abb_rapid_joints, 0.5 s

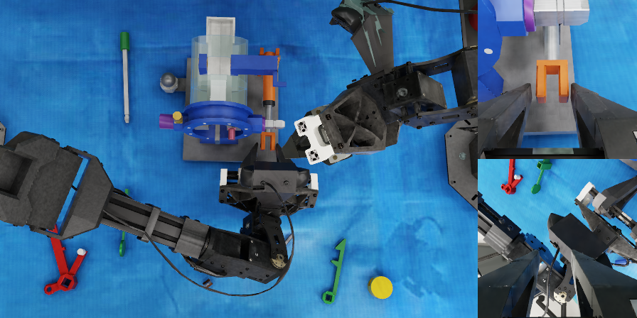R joints 3 -19 27 7 41 64, -36 -83 271, -11 66 -75, 39 -66 -64, 20. L joints -18 58 -33 -120 -92 60, 10 -66 54, 90 -4 -43, -4 -100 0, 24. Camera -168 -2 809, 21 -2 -98, 1 -100 2
T_ROB_R: MoveAbsJ [3.2,-19.2,27.3,6.6,40.8,64.2], vmax, fine, tool0;
T_ROB_R: g_MoveTo 19.8;
T_ROB_L: MoveAbsJ [-18.3,58.1,-32.8,-120.0,-92.2,60.2], vmax, fine, tool0;
T_ROB_L: g_MoveTo 23.9;

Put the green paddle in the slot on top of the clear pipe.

T_ROB_R: g_MoveTo 18.8;
T_ROB_L: MoveAbsJ [-19.2,57.9,-33.4,-120.5,-93.3,60.5], vmax, fine, tool0;
T_ROB_L: g_MoveTo 29.8;
